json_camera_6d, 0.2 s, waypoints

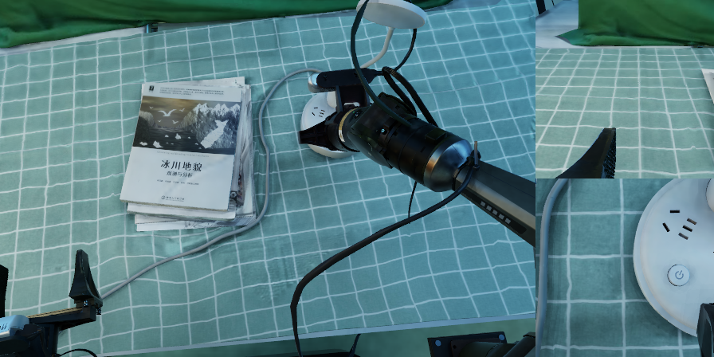R 113 -79 666, -8 -10 99, 99 -12 7, 0. L -304 121 522, -18 -83 52, 98 -16 8, 100. Camera 680, 0 -34 -94
{"right": {"position": [0.113, -0.079, 0.666], "rotation": [-0.108, -0.988, -0.110, 0.991, -0.116, 0.071], "gripper": 0.000}, "left": {"position": [-0.304, 0.121, 0.522], "rotation": [-0.016, -0.526, -0.850, 0.983, -0.163, 0.082], "gripper": 0.100}}

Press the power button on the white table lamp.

{"right": {"position": [0.110, -0.084, 0.674], "rotation": [-0.113, -0.988, -0.101, 0.992, -0.118, 0.043], "gripper": 0.000}, "left": {"position": [-0.304, 0.121, 0.522], "rotation": [-0.016, -0.526, -0.850, 0.983, -0.163, 0.082], "gripper": 0.100}}
